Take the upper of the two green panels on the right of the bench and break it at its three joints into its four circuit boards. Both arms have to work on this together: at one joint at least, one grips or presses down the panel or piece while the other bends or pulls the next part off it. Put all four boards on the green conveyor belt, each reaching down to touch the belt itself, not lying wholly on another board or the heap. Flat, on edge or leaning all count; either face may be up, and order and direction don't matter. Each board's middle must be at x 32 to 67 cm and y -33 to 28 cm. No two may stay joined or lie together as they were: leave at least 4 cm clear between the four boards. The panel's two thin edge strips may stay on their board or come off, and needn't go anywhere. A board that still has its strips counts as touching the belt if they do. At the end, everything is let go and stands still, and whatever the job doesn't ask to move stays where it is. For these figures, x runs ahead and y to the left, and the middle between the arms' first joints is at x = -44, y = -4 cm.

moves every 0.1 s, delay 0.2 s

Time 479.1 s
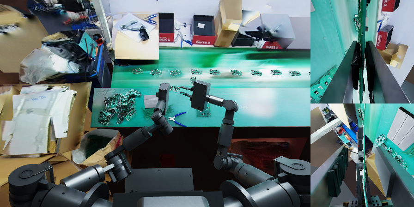C565 R538770400423538551496578437030e591781291 L519770401524555580502417556007e444764294

R492504505
R494503504
R495502503
R497501502500500500470
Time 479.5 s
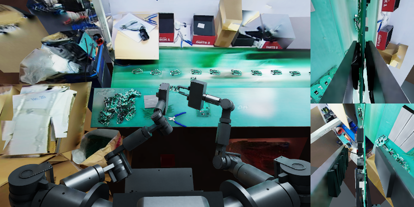C565 R534772403423538551496578437030e590780292 L519770401524555580502417556007e444764294

R499500500500500500470
R500500500500500500490
R500500500500500500491
R500500499500500500491
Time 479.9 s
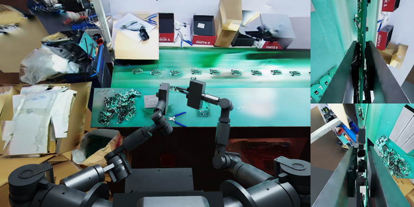C565 R533772403423537552496578437010e590779293 L519770401524555580502417556007e444764294

R500499500499498498491
R500499501499496495491
R500498502498494493491
R500497502497493491491
R501496502497493491491
R501496502497492491491
